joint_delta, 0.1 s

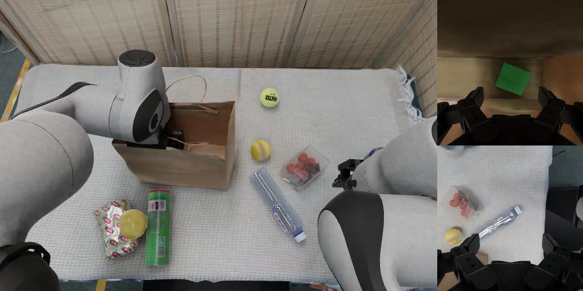R joints -1 -41 0 -153 0 113 45, 331 -259 310, 0 1 -100, -100 3 0, 85. L joints -2 18 -8 -120 1 126 127, 519 150 127, -20 2 -98, 6 100 0, 75. Camera 209 -13 906, 39 0 -92, 1 -100 1

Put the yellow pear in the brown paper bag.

L500502500505500497501501
